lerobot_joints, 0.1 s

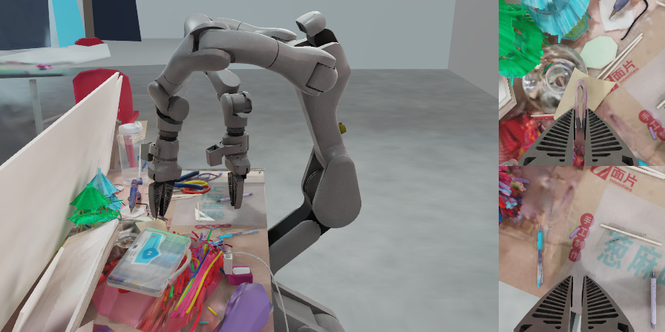R joints 38 -20 -127 -142 173 12 -57, 78 -13 69, 0 0 -100, 29 -96 0, 18. L joints -45 21 132 -103 -137 48 31, 326 81 93, 16 4 -99, -74 -65 -15, 18. Base. Camera 273 1745 845, -13 -93 -34, -99 14 0
{"right_j1.pos": 37.7, "right_j2.pos": -19.5, "right_j3.pos": -127.0, "right_j4.pos": -141.9, "right_j5.pos": 173.3, "right_j6.pos": 12.2, "right_j7.pos": -57.4, "right_grip.pos": 15, "left_j1.pos": -45.0, "left_j2.pos": 20.9, "left_j3.pos": 131.6, "left_j4.pos": -102.9, "left_j5.pos": -136.6, "left_j6.pos": 47.7, "left_j7.pos": 30.6, "left_grip.pos": 15, "forward.pos": 0.0, "left.pos": 0.0, "turn_left.pos": 0.0}

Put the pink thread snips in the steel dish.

{"right_j1.pos": 35.7, "right_j2.pos": -16.8, "right_j3.pos": -125.2, "right_j4.pos": -138.9, "right_j5.pos": 174.5, "right_j6.pos": 12.9, "right_j7.pos": -57.8, "right_grip.pos": 16, "left_j1.pos": -44.0, "left_j2.pos": 19.9, "left_j3.pos": 130.8, "left_j4.pos": -100.0, "left_j5.pos": -129.2, "left_j6.pos": 50.9, "left_j7.pos": 25.0, "left_grip.pos": 0, "forward.pos": -0.1, "left.pos": 0.0, "turn_left.pos": 0.0}
